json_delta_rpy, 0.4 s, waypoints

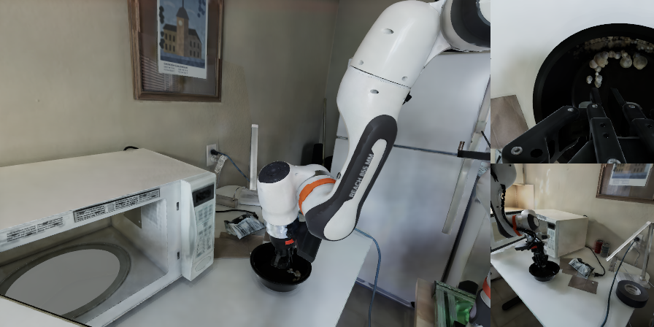R 442 -1 56, 1 -41 -91, -10 91 -41, 15. Camera 197 563 522, 58 -77 -27, -79 -61 6

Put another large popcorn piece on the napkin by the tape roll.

{"arm": {"position": {"x": -1.6, "y": -6.8, "z": -14.5}, "rotation": {"roll": 0.4, "pitch": -1.6, "yaw": -0.1}}}
